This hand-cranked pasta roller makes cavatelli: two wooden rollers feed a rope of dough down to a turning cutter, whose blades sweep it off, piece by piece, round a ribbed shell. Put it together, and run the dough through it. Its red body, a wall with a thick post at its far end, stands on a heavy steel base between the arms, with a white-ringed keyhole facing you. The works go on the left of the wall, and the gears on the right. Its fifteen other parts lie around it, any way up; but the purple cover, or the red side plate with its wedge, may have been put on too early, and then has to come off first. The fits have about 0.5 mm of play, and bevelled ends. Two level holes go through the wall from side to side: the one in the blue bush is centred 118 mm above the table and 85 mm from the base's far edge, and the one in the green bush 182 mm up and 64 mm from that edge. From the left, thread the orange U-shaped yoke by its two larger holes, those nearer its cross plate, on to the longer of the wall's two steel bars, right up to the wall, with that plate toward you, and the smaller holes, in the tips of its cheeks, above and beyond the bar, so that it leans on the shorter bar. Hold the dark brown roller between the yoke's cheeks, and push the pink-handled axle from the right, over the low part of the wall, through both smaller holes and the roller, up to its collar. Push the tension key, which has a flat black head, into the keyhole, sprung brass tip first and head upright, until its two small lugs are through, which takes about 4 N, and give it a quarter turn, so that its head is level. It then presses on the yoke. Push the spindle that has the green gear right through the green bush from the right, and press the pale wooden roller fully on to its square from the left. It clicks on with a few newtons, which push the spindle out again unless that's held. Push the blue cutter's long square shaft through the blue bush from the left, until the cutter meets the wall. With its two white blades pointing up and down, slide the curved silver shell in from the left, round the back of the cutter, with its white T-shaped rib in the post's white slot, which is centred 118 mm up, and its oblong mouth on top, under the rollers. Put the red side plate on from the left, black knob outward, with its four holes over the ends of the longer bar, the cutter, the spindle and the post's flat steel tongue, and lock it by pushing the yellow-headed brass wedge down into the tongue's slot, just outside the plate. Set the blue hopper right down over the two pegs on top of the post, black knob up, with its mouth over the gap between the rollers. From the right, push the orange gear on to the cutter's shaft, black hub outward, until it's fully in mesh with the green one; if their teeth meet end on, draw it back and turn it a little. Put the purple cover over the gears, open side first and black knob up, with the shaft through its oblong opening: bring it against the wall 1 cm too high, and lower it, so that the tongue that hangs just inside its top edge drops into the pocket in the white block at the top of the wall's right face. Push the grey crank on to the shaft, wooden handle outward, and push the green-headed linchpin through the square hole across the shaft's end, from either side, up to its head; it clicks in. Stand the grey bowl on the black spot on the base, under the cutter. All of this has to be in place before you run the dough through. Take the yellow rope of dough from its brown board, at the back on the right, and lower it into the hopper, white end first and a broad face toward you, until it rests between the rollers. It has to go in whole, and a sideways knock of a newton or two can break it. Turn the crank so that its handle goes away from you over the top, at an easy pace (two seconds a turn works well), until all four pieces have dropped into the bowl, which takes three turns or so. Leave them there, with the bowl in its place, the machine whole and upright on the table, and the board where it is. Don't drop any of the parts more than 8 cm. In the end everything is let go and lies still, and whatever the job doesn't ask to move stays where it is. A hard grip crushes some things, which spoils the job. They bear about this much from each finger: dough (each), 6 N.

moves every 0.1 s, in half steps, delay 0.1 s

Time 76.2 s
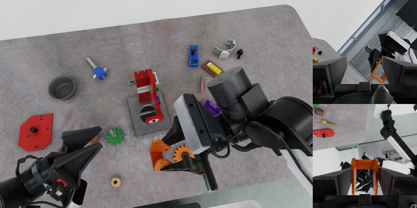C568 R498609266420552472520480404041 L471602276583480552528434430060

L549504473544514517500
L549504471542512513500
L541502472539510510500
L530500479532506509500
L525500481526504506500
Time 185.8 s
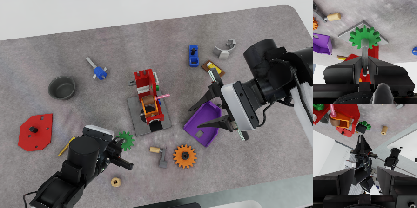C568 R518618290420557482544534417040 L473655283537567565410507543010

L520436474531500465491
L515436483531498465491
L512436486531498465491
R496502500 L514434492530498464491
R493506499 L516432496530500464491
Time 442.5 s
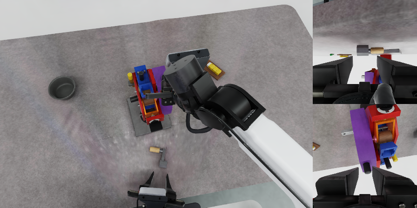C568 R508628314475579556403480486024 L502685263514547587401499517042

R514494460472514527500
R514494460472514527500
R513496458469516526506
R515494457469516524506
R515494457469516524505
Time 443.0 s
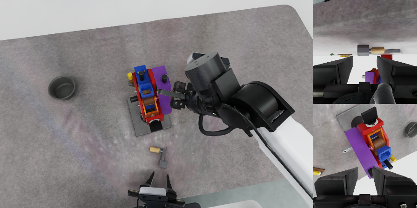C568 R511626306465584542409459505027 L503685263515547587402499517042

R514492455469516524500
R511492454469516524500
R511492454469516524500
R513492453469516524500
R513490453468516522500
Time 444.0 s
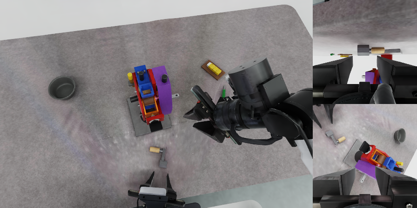C568 R518622288443581515436445554035 L503685263515547587402499517042

R507490460472514516500
R506492467478510514500
R506494472480508510500
R505492474482506510500
R503494477484506509500
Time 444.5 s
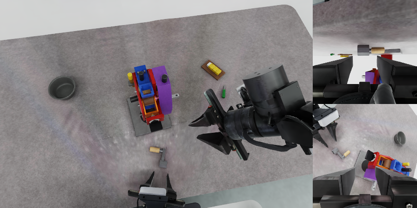C568 R519620282436576507448450569035 L503685263515547587402499517042

R505494476484506509500
R503494481490502506500
R502494484490502506500
R503496481490504506500
R504496483492502506500
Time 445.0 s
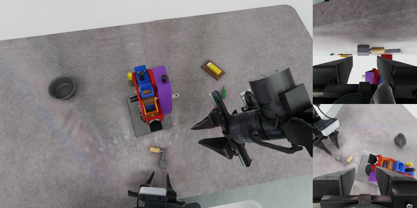C568 R520619279432573504454453576035 L503685263515547587402499517042

R502496488
R499498492
R499498492
R501498493
R501498493
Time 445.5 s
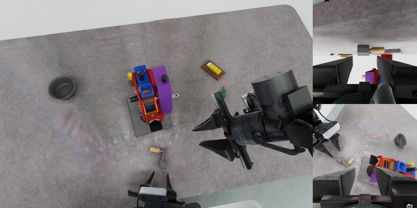C568 R520619278431572503456454577035 L503685263515547587402499517042

R500498494
R500498496
hold
hold
hold
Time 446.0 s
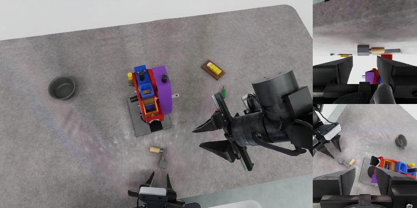C568 R520619277431572502456455578035 L503685263515547587402499517042

hold
L502504506
L502506510
L505512522502500499500
L505514528
L505510522
L505506517
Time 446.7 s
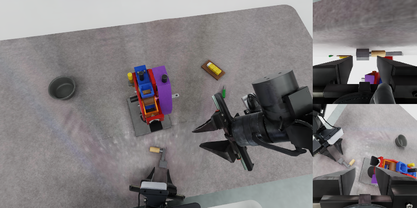C568 R520619277431572502456455578035 L503687267514547587401499517042

L504506516
L504508516
L503506512
L502506510
L503506512
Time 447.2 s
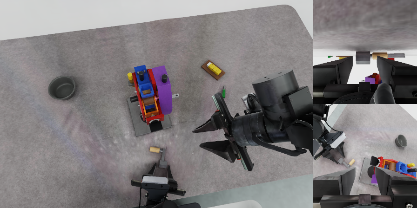C568 R520619277431572502456455577035 L504689271515546587401499517042

L502506510
L503504507
L502502506
hold
hold
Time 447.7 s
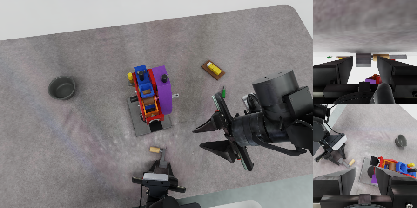C568 R520619277431572502456455577035 L505690273515546587402499517042

hold
hold
L500502500500500500460
L500502500500500500460
L498500501500500500473
L498500501500500500475
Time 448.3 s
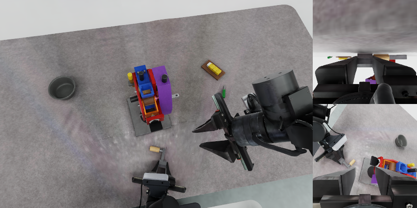C568 R520619277430572502456455577035 L505690273515546587402499517025

L500500500500500500475
L499500498500500500475
L499492498
L500484500
L499470498499500503490
L499458498500502506490
L500452494502508514490
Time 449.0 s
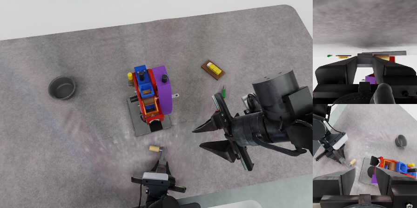C568 R520619277430572502456455577035 L505685273515547587402498518025

L498452490502512525490
L497456488501516534490
L495458489502518540490
L495462489502518542490
L496464491504518542490
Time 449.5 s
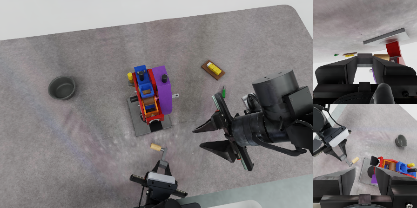C568 R520619277430572502456455577035 L504675270515549586408475531025

L497462493506518541490
L498462494506518541490
L500460496506520541490
L501462497506520541490
L501460497505520539490
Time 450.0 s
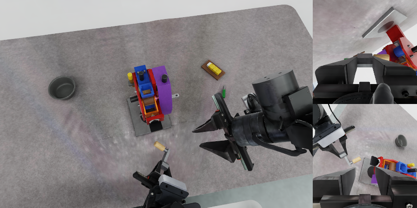C568 R520619277430572502456455577035 L504668269514551585425450542025

L499460498505518539490
L499462498506518541490
L500464500506520541490
L500462500505520539490
L500460500505520539490
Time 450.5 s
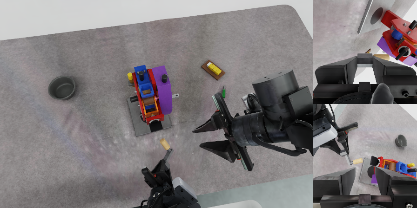C568 R520619277430572502456455577035 L504660269512552584452429551025

L500462500505520539490
L500464500505520539490
L501464502505520539490
L501462502505518539490
L499462503505518539490
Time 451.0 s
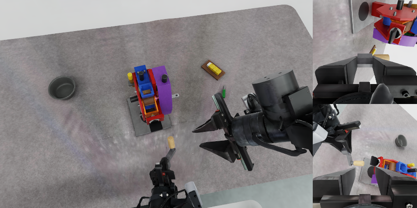C568 R520619277430572502456455577035 L504651269510554584488417554025

L497464503503520540490
L497466503503520540490
L497468503503520540490
L495468504503518540490
L495468504503518540490
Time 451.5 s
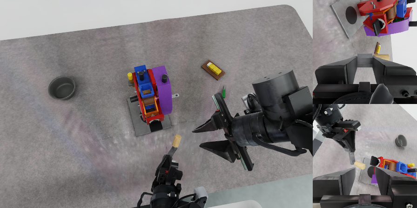C568 R520619277430572502456455577035 L504645270508555583520417552025

L496468506502518540490
L494468507502520540490
R496504500 L492470506502520540490
R494508500 L492470506502518540490
R486516504 L492470506502518540490
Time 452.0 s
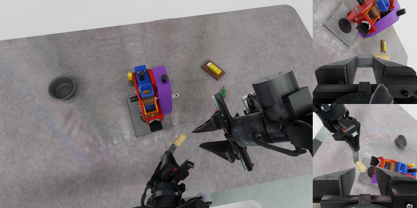C568 R520619277430572502455455577035 L503638271504556583552428546025

R480522504 L492472506502518540490
R476524506 L490472506501518539490
R478522505 L492476506499516535490
R483516505 L492480506501512528490
R485514506 L493484503501510523490
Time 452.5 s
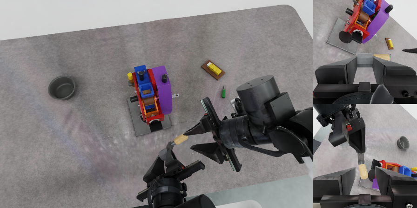C568 R515624277430572501455455577035 L502632272500557582576447537025

R487512505 L493486503500508520490
R489514505 L493486503501508517490
R489514505 L493486503501508517490
R493510503 L494488502500504511490
R493508503 L494488502500502511490
